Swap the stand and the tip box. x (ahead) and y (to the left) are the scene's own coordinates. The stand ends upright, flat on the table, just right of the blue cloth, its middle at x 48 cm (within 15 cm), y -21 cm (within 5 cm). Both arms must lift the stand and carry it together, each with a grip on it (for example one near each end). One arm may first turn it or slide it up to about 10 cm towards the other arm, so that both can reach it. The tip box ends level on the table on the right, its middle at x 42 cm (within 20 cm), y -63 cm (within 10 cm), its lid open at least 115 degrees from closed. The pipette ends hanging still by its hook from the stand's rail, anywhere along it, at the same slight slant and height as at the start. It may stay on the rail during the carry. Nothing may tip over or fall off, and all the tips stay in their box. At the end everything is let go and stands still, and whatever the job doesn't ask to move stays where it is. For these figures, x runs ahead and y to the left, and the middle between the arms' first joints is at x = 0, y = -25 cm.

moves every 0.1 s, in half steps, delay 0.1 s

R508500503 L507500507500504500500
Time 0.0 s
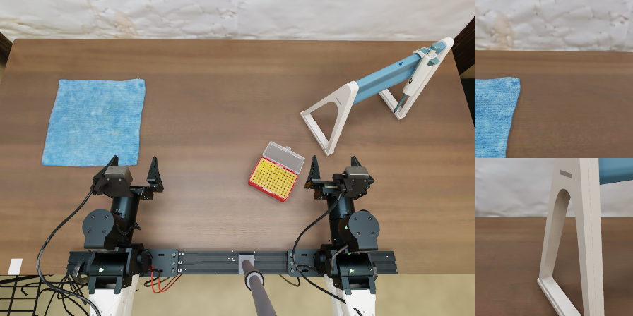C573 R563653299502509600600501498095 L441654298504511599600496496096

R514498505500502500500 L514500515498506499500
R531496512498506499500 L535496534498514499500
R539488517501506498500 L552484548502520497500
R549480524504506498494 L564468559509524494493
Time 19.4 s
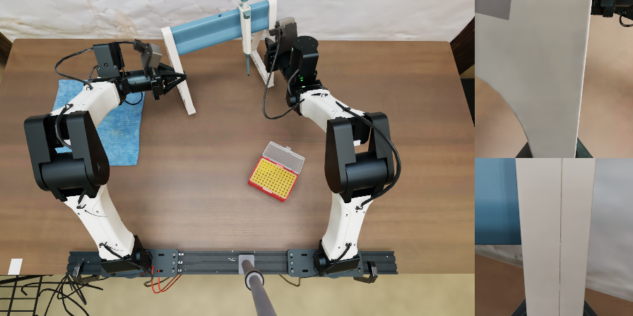C573 R527656390464524590593501537022 L466660361593521531536474410014

R498538503 L500534493
R500538503 L503524492494500498490
R502538501 L503524492493500500490
R502538501 L503524492493500500490
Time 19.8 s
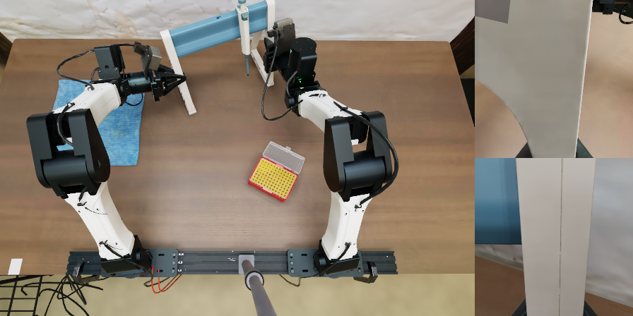C573 R526656391464522591593499537022 L466661361593520531535475410014

R502538501 L503524492493500500490
R502538501 L503524492493500500490
R502534501499502502537 L503522492493500500540
R502532501499502502537 L503518492493500500540
R505530493498502499530 L495514489491500499535
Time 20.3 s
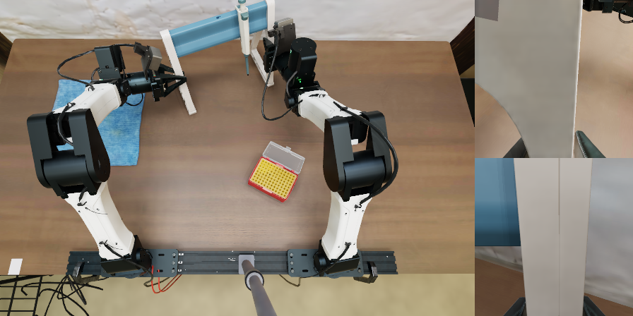C573 R526655391464520591593503536056 L466662361593520530535477409052

R509536484496500492500 L485506490488498499507
R517540465495500489500 L461504483487498498500
R524534448496500488500 L441502476485498497500
R537512433502500487500 L426498466486498495500
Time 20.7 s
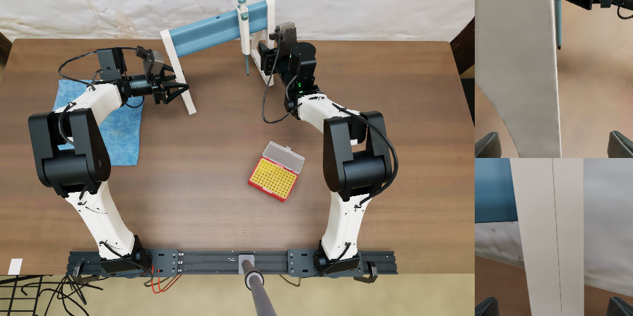C573 R527661387464524590593506535057 L464663360593522530534480408058

R546484427508502489500 L425496453486500492500
R542472444512502489500 L452498450484504491500
R554472450512506489500 L481498440482508490500
R563480449511508488500 L500496430485512490500
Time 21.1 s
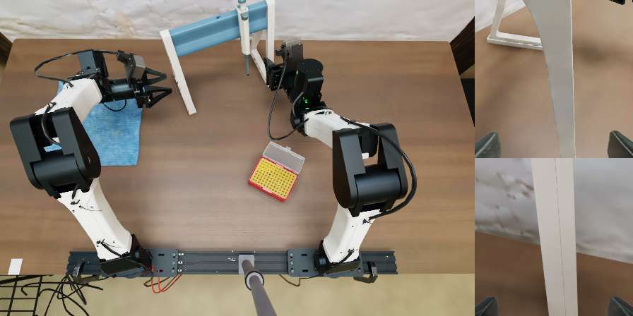C573 R532658377466523591594506533057 L453664356592524531535482408058

R565492445506508487500 L506494429485510490500
R574488447506512487500 L520492426488512489507
R578482452508514486500 L535490422488512489507
R581484449506516487500 L548492414487512491500
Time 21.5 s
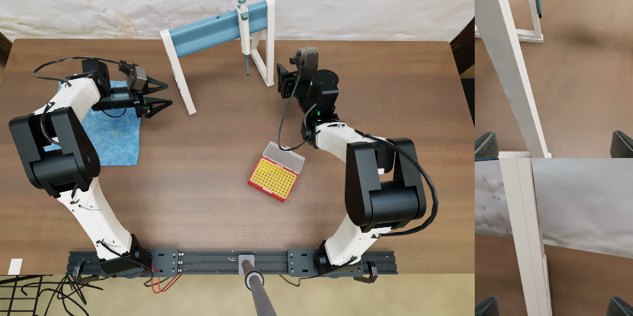C573 R540657369471523593596506528057 L455666348594525525529484406063

R583484448505518486500 L559484412489514492500
R583488448505520486500 L566470419495516494500
R581490447503520485500 L565466424498514496500
R563498461502516487500 L547472440496510495500
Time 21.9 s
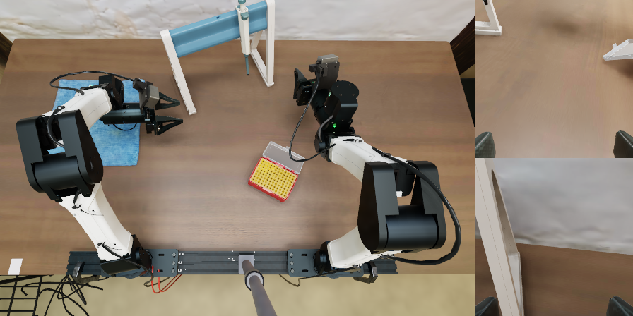C573 R552652362480520596598505519057 L465670336596525515520483403064

R563500459502516487500 L544480443495510497509
R566502451500518486500 L546486444498512499509
R574502439499520487500 L555492431496514499505
R562498453500518486500 L544488443496510499500
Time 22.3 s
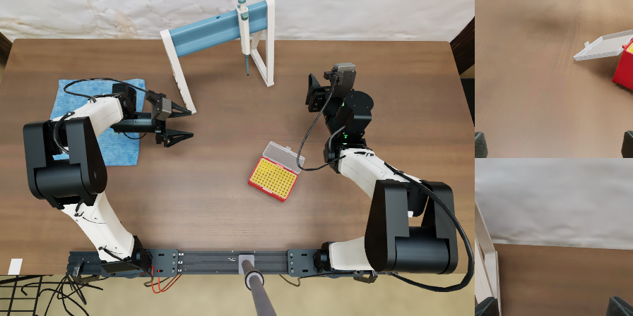C573 R561650355488519597599505511057 L473670327596525508512486402073

R559500451499518487500 L543494449499512502506
R560510442495520487500 L544502450498514503506
R571514430494524488500 L551512441498518506500
R557514447492518487500 L541504451495514504500
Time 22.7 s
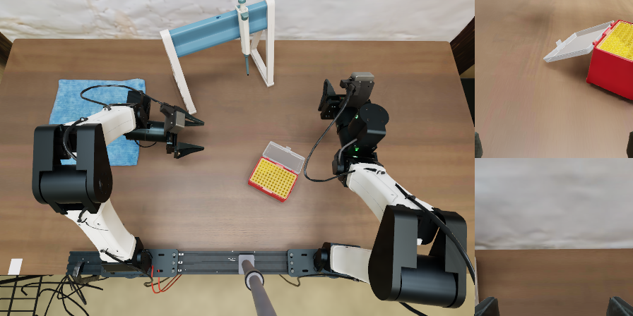C573 R569646347498516599600505501057 L481673319597526500502490400078

R552518446492518487500 L540508457497516505507
R553526437489520488500 L542514464499516504507
R562530421488524489500 L550526459500520507500
R550526442488518489500 L538524463494516505500
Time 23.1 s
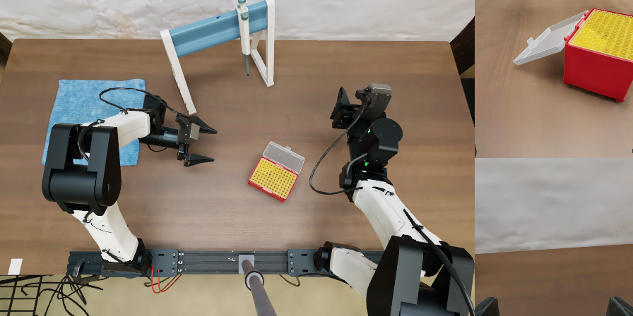C573 R577643339507514599600505492057 L489676313595528490491497400084

R546524442488518489500 L536534469490516508507
R546532434485520490500 L534544475489516509507
R553536417485526490500 L544550479493518510500
R542532436485520490500 L535532485493514507500
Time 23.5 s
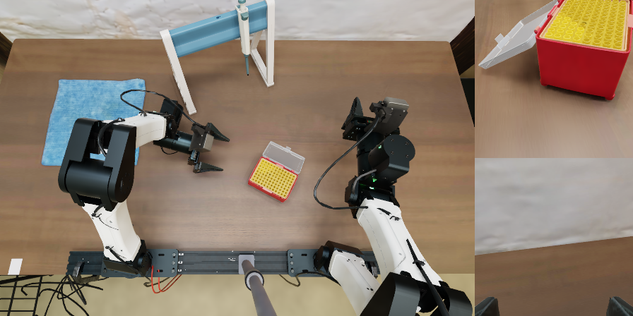C573 R585640328519511598598505480057 L498684308592532478477500403091

R539536437484520491500 L531524490493512507500
R537542436481520492500 L524520497493510507500
R539546427481522492500 L524522497492508509500
R531542441483518493500 L518520491487506508500
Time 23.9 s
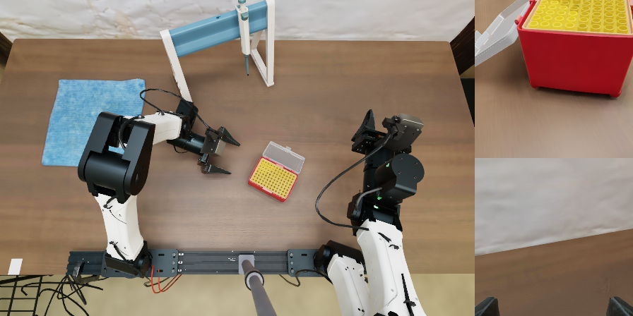C573 R590638318528509595596505471057 L504689308590535472468505405091

R526546452480516493500 L512514489484504509505
R523552460479514495500 L506508495485500507505
R522550462479512495500 L505504496485500507500
R520546465480512493500 L502502494484498506500
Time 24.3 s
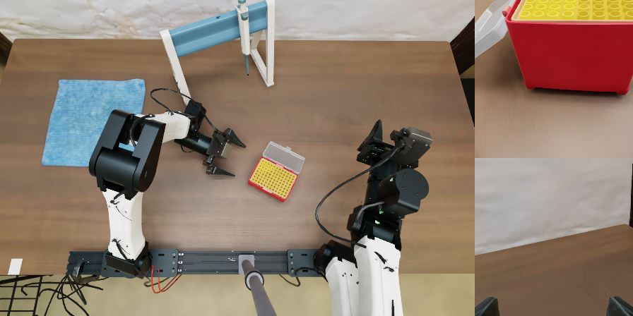C573 R592637312534509594594505466057 L506691307588536469465506407095

R518546471480510493500 L502502494483498507500
R514548476480508493500 L500502493481498506500
R516548477480508493500 L499498494481498506500
R514546476480508493500 L497498493481496506500
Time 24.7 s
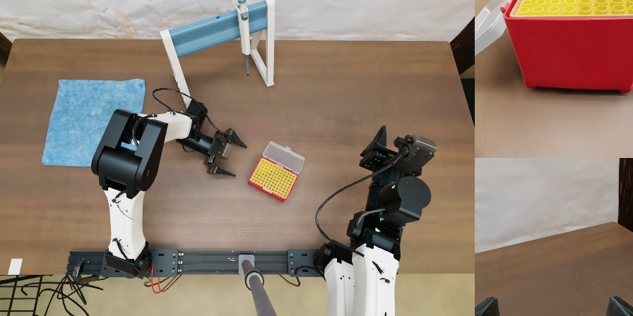C573 R594637309537509592592505462057 L507692307588537469464507407095

R513544475482508495500 L495496489481496506500
R511542481482506495500 L496494488478496507500
R512546486480506493500 L496496488478496507500
R510546492480504493500 L496496488478496507500
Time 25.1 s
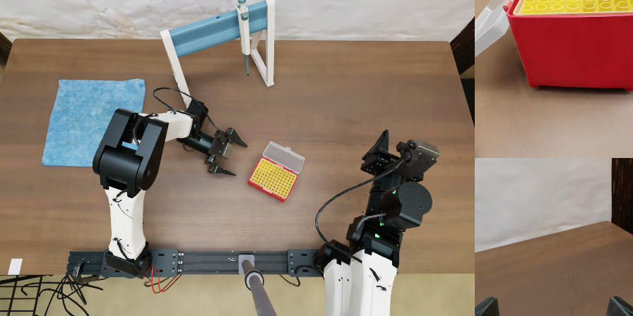C573 R595637306539508592592506460057 L507692308588537469463508407095

R509544494480504493500 L495494489478496507500
R509542494483504493500 L495494489478496507500
R509542494483504493500 L495494489478496507500
R509540494483502493500 L495496489478496507500
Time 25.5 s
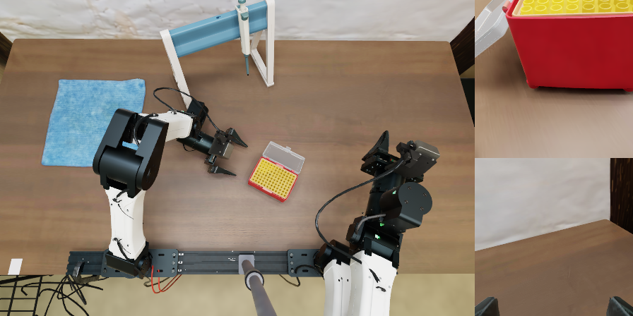C573 R595637306540509591591506460057 L507692308587537468463508407095

R509540494483502493500 L494496488478494507500
R506538495483502493500 L495496489481496506500
R505538496483502493500 L495496489481496506500
R505538496483500493500 L495496489481496506500
